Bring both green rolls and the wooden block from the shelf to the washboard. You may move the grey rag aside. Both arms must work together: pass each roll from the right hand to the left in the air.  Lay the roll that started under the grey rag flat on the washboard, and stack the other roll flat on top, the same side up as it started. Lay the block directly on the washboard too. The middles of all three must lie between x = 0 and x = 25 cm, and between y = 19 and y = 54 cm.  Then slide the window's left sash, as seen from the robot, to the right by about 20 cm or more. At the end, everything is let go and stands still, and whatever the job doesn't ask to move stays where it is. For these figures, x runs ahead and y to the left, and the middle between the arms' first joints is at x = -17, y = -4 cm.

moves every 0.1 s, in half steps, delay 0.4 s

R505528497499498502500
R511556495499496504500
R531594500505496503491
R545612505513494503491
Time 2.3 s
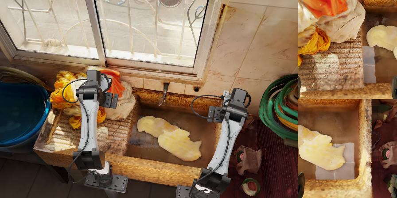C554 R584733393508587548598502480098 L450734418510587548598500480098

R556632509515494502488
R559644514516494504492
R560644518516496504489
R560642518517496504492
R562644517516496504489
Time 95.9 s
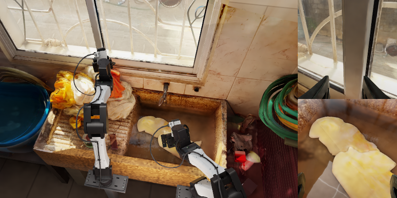C554 R532785401480566572596500527097 L433735496469505595595501531037

L505504552
L508510564
L506512556
L507510544
L503504528
L501500520
L500500516
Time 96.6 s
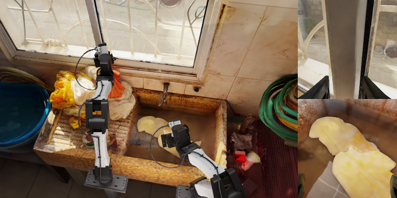C554 R532785401480566572596500527097 L434734507469504595595501531037

L502502516502506500500
L506502515502510500500
L506502515502512500500
L506502515502512500500
L508502515502512500500
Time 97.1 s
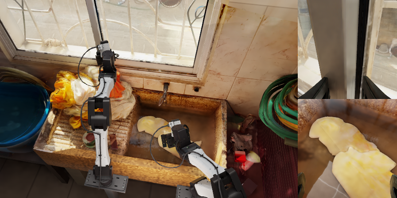C554 R532785401480566572596500527097 L434735509464505593593502536037

L508502515502512500500
L508502515502512500500
L573520521500538498500
L637538527497564497500
L674544526497578497500
L713546527495590497500
L741546522493598498500
L767544519493606498500
L776546515493608498500
L788544512493610498500
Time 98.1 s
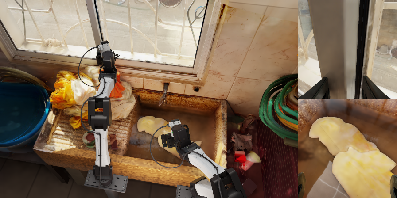C554 R532785401480566572596500527097 L434735509464504593593501536037

L797546508493608498500
L807546505493608498500
L822548499491608498500
L831548495491608498500
L842550490491610498500
L852550488489612499500
L857554484487614499500
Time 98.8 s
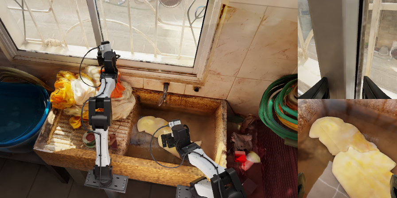C554 R532785401480566572596500527097 L437735509463503593593501537038

L861556483487616499500
L860560481487620499500
L860562481487622497500
L856566480487622497500
L852568481485622500500
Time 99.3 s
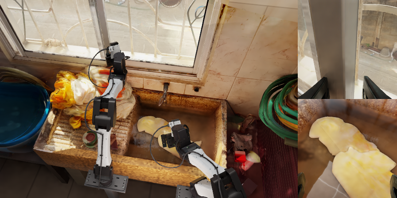C554 R532785401480566572596500527097 L450735507460502592592501540038

L846570481485620500500
L840570482485618500500
L830572483485614500500
L822574485485610500500
L814574485485610500500
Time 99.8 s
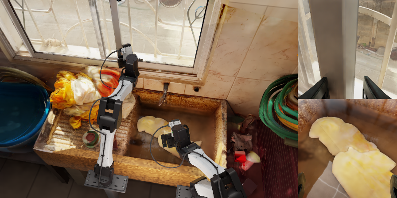C554 R532785401480566572596500527097 L465735504463502593593500537038

L804576487485608500500
L792576490485606500500
L780578491486606501500
L760578494486606501500
L743578498484606502500
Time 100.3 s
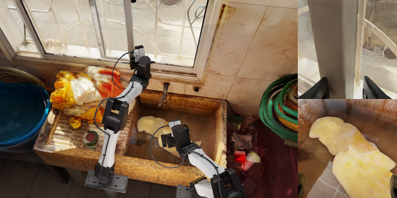C554 R532785401480566572596500527097 L483735501465502594594500535038

L699568503486590501500
L657558510486576501500
L607546514488556501500
L560532518490538502500
L526520514492522502500
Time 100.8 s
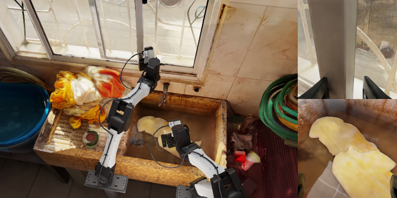C554 R532785401480566572596500527097 L494735499468501595595500532038

L492508508494508501500
L482502486496504501500
L475498465496500501500
L473498435
L467474411
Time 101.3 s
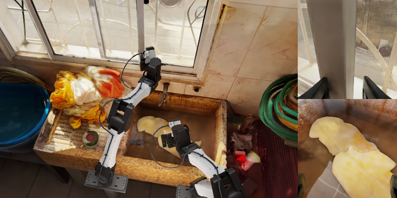C554 R532785401480566572596500527097 L494735499469503595595501531037

L470456396507500494500
L475456393507500494500
L476470411
L476484430
L480492455
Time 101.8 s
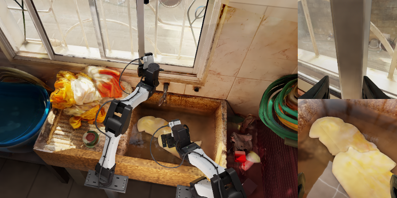C554 R532785401480566572596500527097 L491738489470505595595504530037

L484494471
L487490481
L487488481
L487486481
L487488483
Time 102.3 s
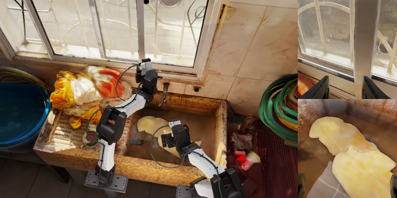C554 R532785401480566572596500527097 L490736478470504595595504530037

L490486486
L494492491
L497500497
L500504500
L500504500
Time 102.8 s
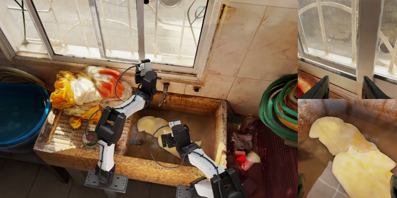C554 R532785401480566572596500527097 L488734476469504595595502531037

hold
hold
hold
hold
hold
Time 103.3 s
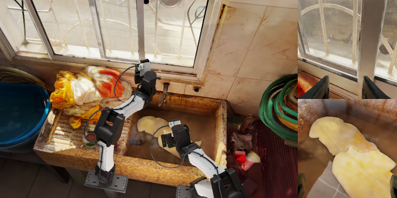C554 R532785401480566572596500527097 L488734476469504595595502531037

hold
hold
hold
hold
hold
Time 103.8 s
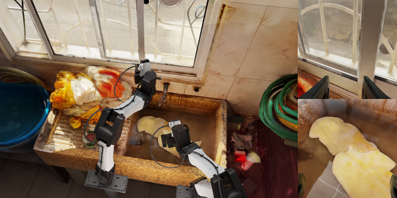C554 R532785401480566572596500527097 L488734476469504595595502531037

hold
hold
hold
hold
hold
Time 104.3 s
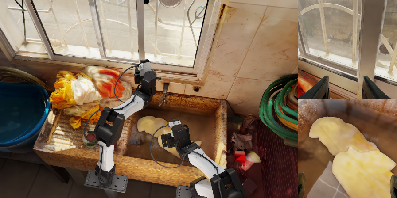C554 R532785401480566572596500527097 L488734476469504595595502531037

done
